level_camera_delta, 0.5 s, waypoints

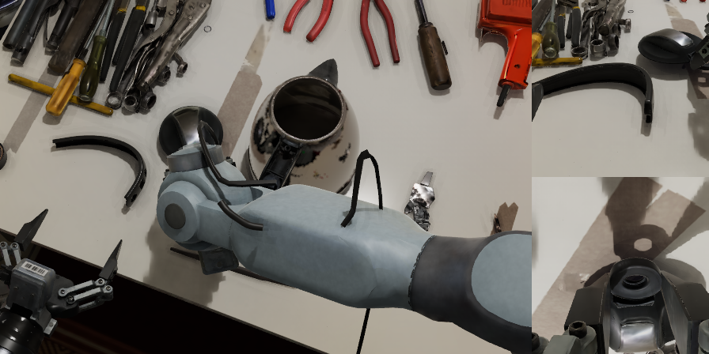R -92 1077 430, -10 87 49, -98 0 -22, 28. L -225 999 323, 36 24 90, 93 3 -38, 101. Camera 1103, 0 93 36, 100 0 0

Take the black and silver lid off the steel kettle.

R499515499500500500472 L500500500
